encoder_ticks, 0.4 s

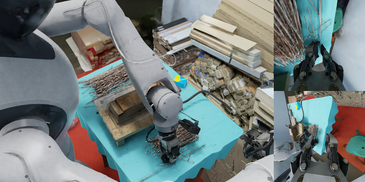R joints 3 -47 18 -46 25 -11 88, 560 -275 171, 11 65 -75, 30 -74 -60, 36. L joints -24 -107 40 -70 -112 32 -11, 375 -190 17, 5 -36 -93, 14 -92 37, 3. Camera 128 -512 791, 23 64 -73, 94 -34 0
2083,1511,2253,1523,2336,1925,3045,36,1779,827,2504,1254,777,2410,1924,3

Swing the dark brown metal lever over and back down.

2104,1518,2203,1521,2371,1919,3031,37,1795,838,2488,1262,800,2421,1932,0
